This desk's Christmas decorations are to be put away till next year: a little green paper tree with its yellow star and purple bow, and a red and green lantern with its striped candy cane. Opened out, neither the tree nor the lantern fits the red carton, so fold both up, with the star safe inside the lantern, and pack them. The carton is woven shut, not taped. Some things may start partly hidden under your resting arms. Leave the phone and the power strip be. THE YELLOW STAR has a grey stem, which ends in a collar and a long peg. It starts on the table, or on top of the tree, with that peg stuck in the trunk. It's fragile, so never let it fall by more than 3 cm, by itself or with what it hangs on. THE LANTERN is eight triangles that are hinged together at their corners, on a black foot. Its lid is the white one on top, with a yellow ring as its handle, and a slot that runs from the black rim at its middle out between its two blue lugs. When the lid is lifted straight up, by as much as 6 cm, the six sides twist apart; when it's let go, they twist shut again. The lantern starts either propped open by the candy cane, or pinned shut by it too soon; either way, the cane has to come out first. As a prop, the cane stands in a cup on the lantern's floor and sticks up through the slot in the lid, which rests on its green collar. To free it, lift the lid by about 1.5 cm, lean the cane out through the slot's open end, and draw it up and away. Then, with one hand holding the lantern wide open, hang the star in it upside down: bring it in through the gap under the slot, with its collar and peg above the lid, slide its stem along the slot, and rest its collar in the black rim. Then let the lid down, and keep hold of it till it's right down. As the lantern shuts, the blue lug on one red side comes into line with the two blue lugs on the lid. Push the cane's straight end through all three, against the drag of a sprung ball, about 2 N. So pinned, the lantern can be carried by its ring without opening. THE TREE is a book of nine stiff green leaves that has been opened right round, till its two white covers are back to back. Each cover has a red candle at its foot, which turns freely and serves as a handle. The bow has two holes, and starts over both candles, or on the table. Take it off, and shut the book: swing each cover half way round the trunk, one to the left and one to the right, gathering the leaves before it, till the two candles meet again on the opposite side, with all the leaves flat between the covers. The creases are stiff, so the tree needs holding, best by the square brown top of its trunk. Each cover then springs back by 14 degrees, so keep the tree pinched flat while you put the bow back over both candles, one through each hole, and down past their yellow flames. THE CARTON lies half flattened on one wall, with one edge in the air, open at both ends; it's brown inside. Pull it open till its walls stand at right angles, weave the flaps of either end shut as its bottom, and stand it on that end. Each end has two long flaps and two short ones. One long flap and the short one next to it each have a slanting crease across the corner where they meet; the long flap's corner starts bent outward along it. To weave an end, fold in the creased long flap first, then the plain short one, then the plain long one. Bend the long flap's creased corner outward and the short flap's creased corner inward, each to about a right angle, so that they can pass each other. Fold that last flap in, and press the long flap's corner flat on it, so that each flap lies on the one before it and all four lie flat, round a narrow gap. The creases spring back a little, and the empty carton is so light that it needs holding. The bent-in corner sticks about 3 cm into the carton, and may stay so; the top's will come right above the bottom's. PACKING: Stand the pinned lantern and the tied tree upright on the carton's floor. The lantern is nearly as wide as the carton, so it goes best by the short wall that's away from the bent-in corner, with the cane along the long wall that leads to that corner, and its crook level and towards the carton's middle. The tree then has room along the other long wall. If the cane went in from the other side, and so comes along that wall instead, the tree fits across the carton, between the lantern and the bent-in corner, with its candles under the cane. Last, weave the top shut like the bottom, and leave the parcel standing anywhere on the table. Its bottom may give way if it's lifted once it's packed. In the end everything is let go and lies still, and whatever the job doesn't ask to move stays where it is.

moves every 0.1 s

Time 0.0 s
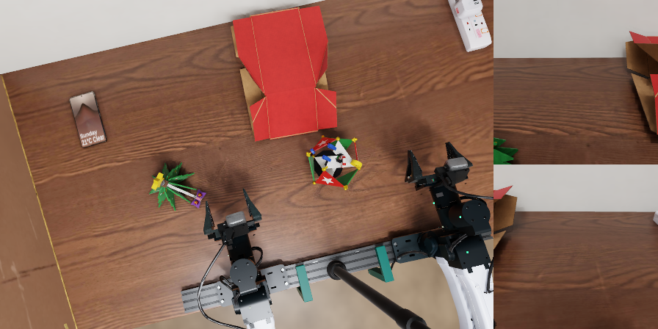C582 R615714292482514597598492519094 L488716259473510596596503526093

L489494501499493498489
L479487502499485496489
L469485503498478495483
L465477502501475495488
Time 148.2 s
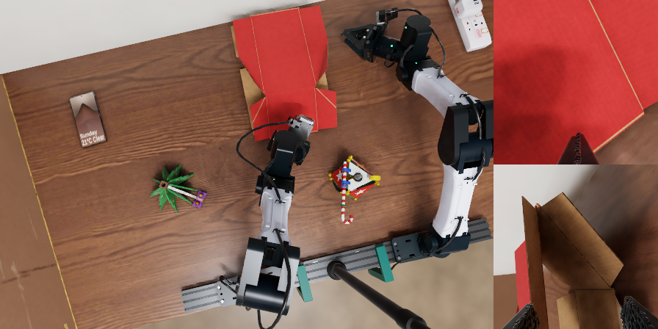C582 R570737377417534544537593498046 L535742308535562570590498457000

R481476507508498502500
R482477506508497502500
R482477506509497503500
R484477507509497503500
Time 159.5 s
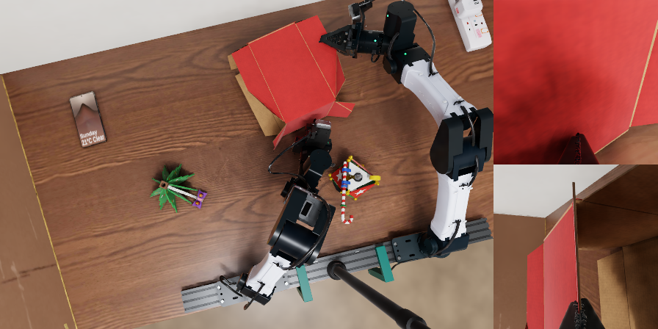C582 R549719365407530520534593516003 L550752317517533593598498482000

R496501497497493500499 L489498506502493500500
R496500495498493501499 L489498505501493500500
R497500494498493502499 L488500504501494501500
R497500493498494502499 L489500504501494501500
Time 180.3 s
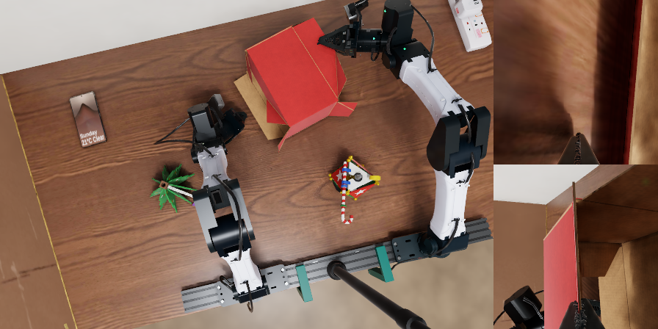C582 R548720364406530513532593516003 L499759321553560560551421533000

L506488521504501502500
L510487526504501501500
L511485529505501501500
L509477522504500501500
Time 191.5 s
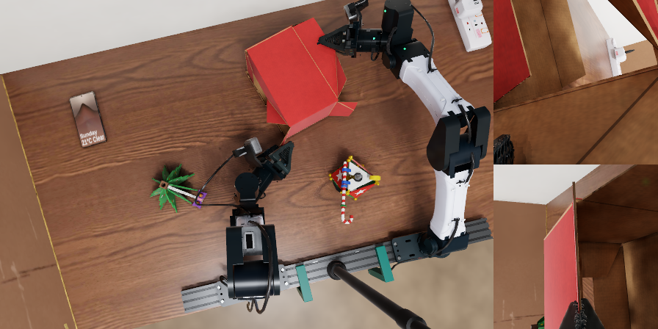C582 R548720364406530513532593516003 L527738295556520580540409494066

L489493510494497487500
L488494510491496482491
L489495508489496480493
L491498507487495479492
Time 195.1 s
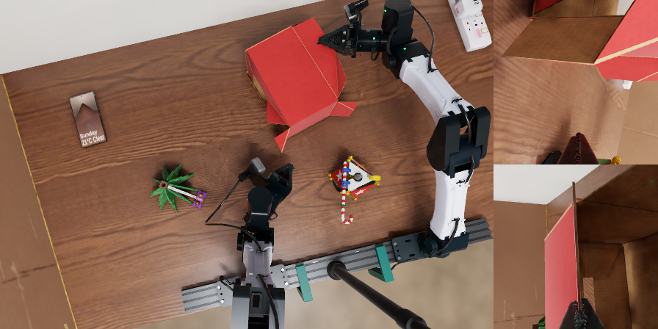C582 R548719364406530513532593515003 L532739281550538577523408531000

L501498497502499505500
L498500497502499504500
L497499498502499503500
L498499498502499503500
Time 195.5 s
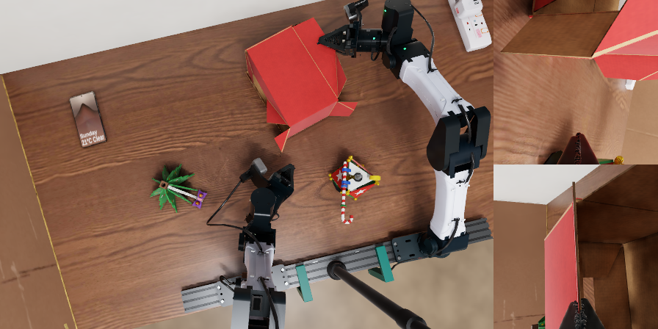C582 R548719364406530513532593516003 L533740280549539578525408530000

L498498498
L498498498
L498498498
L499498498
L499499498
L499498498
L498498498
L498498498
L499498498
L498498498
L498498498
L498498498
L498498498
L498498498
L498498498
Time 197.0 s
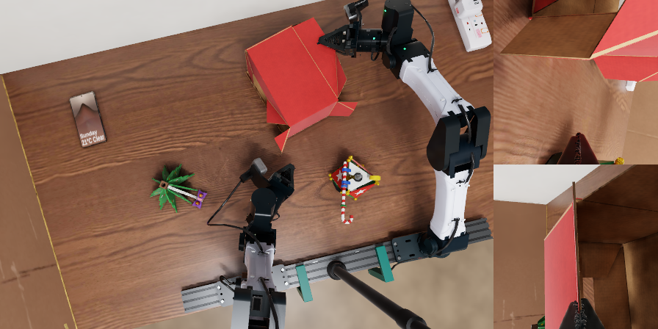C582 R548719364406530513532593516003 L533739281548539578526408530000

L498498498
L498499498
L499501498
L499502499
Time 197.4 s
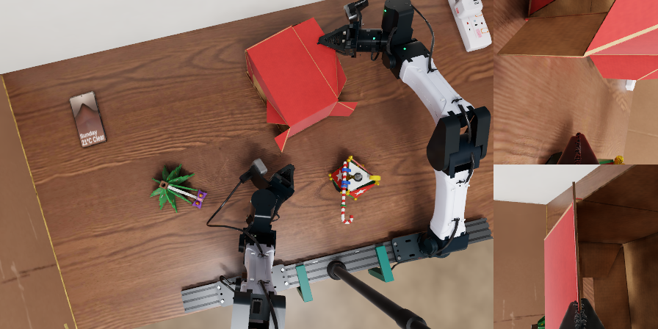C582 R548719364406530513532593516003 L532739280548539579527408529000

hold
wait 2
L494503513501500499500
L488504527503500498500
L487505529
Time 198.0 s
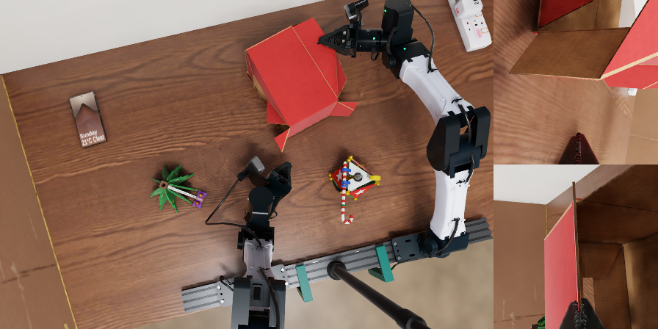C582 R548719364406530513532593516003 L530742283547539579527408530000

L501502528503502499500
L515499526504504499500
L521503525503503499500
L523504523
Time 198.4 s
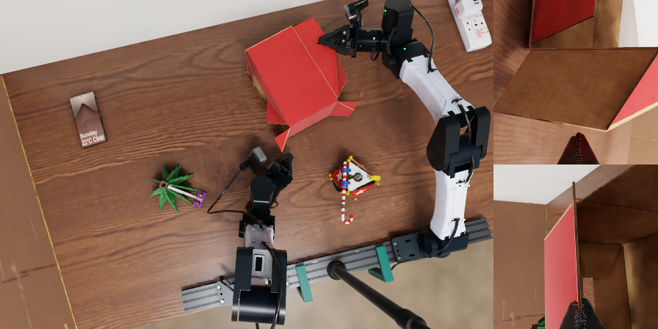C582 R548719364406530513532593516003 L533744289549538579528408527000

L509502522
L495500522501498497500
L485500519500498497500
L481502516499498498500
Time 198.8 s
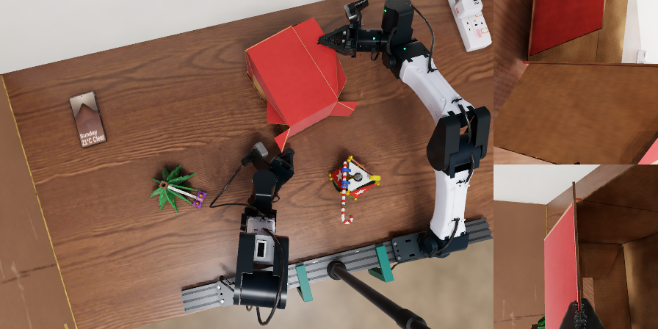C582 R548719364406530513532593516003 L533746293548538579528408527000

L480494515501500498500
L480486515503502498500
L478482516505503499500
L478479516506504499500
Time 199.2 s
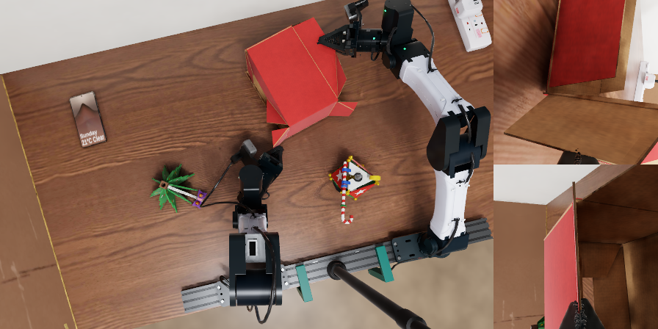C582 R548719364406530513532593516003 L524747295546540579526409531000

L480485521506506500500
L483491525506508500500
L487494530506510501500
L491499530504510501500
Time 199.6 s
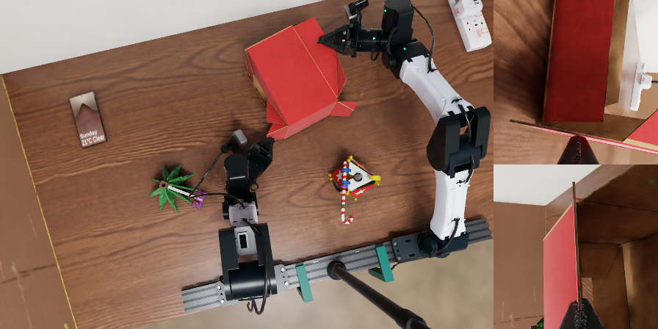C582 R548720365406531514533593516003 L519746301550538578528408527000

L504496531505512501500
L516495531506513501500
L521494529507513501500
L523495528507513501500
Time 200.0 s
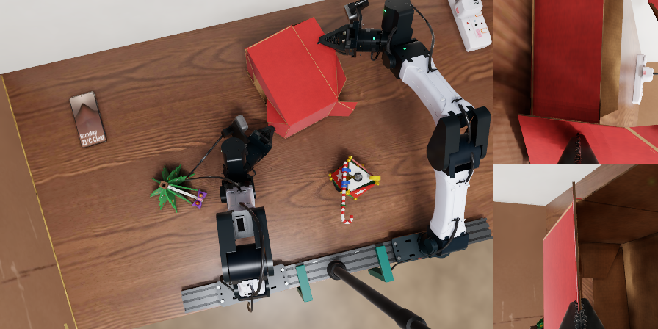C582 R548720365406531514533593516003 L520746310556537574533408521000

L524493526506509501500
L523491525507506502500
L523491522505503501500
L524491521505503500500
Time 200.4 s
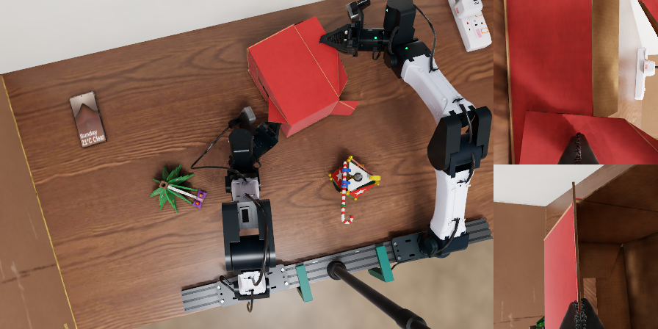C582 R550719365406530514532593517003 L525747315557537573536409518000

R497501498 L520490518504503499500
R494501496 L516490515504503498500
R492501495 L501491506506506499500
R491502495 L488493498507510501500
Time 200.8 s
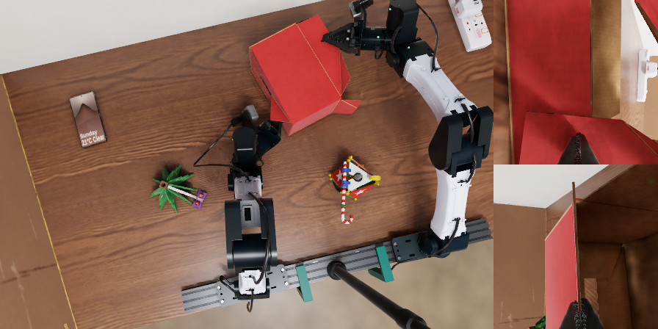C582 R551719366406530515532593517003 L525747315557537573538409517000

R491501495 L476494491509513502500
R492501495 L479495492508511502500
R496501498 L476494489509511502500
L475495484508513503500
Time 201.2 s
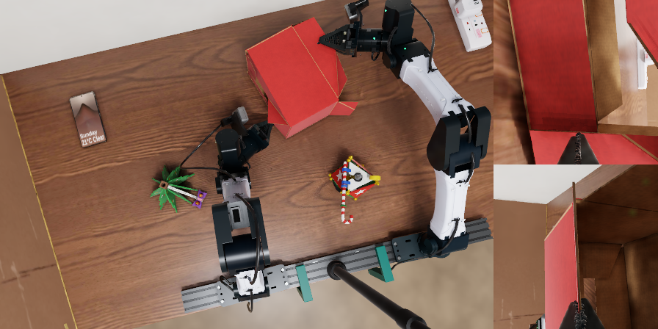C582 R548719364406530513532593517003 L517747312562535570541409509000

L466495481509514503500
L474490487511512503500
L477468495515512503500
L475452499515512502500
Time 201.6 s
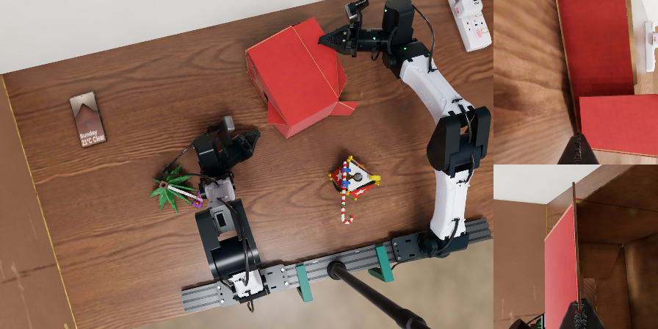C582 R548719364406530513532593517003 L509750306566537566543410508000

L477430509515509502500
L482414519517507503500
L493431517516506503500
L504446515511504502500
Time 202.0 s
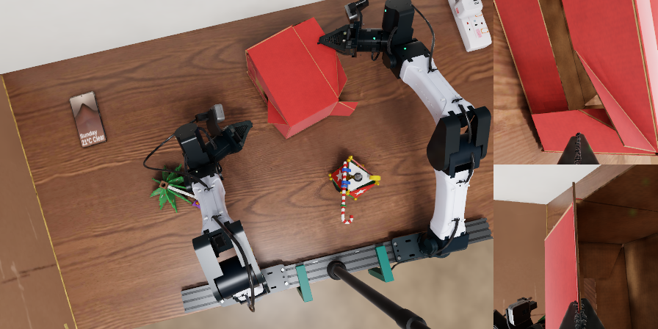C582 R548719364406530513532593516003 L503732308568534565546411498000

L513461511503504500500
L518469513502503500500
L520471516505502501500
L517478514505500500500
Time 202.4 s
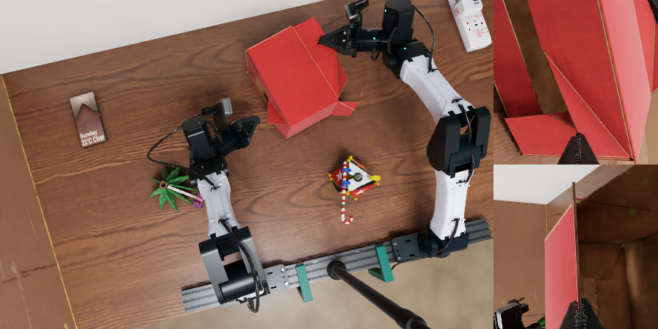C582 R548719364406530513532593516003 L509726310570534563546411496000

L512482512504499499500
L510485509
L510488506500499498500
L510490504
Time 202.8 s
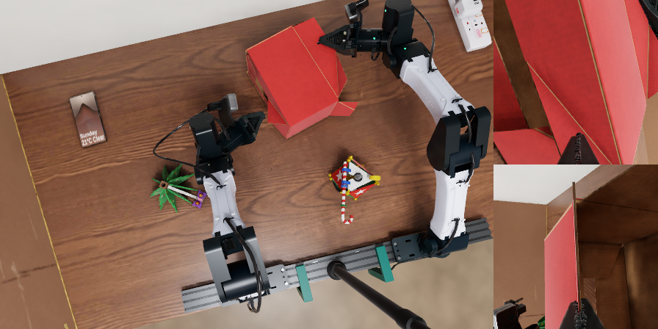C582 R548719364406530513532593516003 L512725313570534563546412496000

L510490504
L510490504500500498500
L509491503
L506490502
